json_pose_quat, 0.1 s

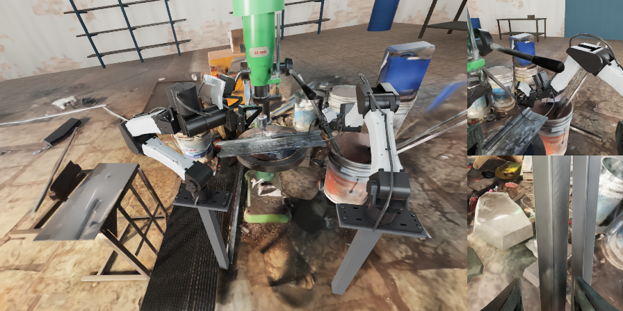R 620 -203 -25, 79 42 -44, 57 -77 30, 37. L 101 107 334, 71 -71 -1, -71 -71 -1, 94. Camera -418 -6 569, 75 25 -62, 23 -97 -12
{"right": {"position": [0.620, -0.203, -0.025], "rotation": [0.039, -0.779, -0.339, -0.527], "gripper": 0.037}, "left": {"position": [0.101, 0.107, 0.334], "rotation": [0.267, 0.654, -0.273, 0.653], "gripper": 0.094}}

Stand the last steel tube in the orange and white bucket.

{"right": {"position": [0.616, -0.204, -0.031], "rotation": [0.038, -0.785, -0.337, -0.519], "gripper": 0.039}, "left": {"position": [0.101, 0.106, 0.334]}}
